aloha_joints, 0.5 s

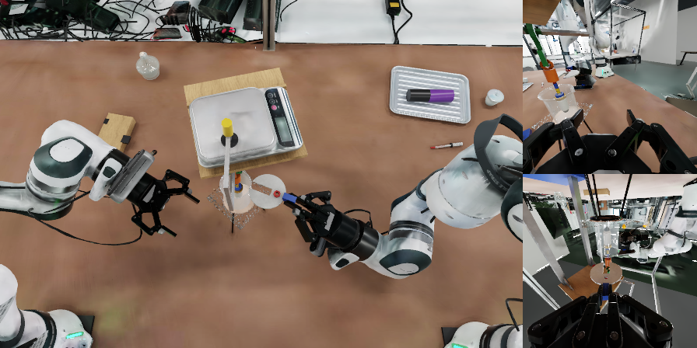R joints 25 32 16 -152 145 63 -10, 298 -53 240, 31 83 47, -94 35 0, 14. L joints 70 47 -89 -154 -34 139 126, 260 184 204, -45 -83 -34, -88 48 0, 88. Camera 3 0 1023, 42 2 -91, 3 -100 -1
[1.225, 0.827, -1.546, -2.684, -0.591, 2.431, 2.196, 1.00, 0.441, 0.567, 0.273, -2.649, 2.530, 1.096, -0.177, 0.16]

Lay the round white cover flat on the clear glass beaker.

[1.225, 0.827, -1.546, -2.684, -0.591, 2.431, 2.196, 0.99, 0.441, 0.608, 0.325, -2.552, 2.567, 1.180, -0.171, 0.00]
